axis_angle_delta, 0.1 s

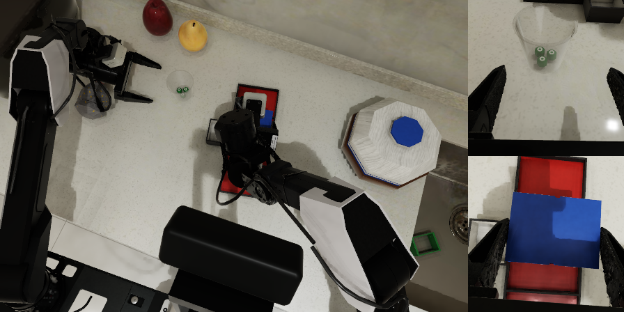R 429 41 97, 74 10 -67, 16 -99 2, 76. L 468 304 54, 17 -93 -31, -98 -18 1, 87. Camera 156 0 781, 27 8 -96, 32 -95 1

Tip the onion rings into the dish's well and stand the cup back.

right position: 0.1 0.2 0.6; rotation: 0.81 -0.50 -0.31 1.1; gripper: 6.2
left rotation: 0.13 -0.99 -0.03 0.1; gripper: 8.8
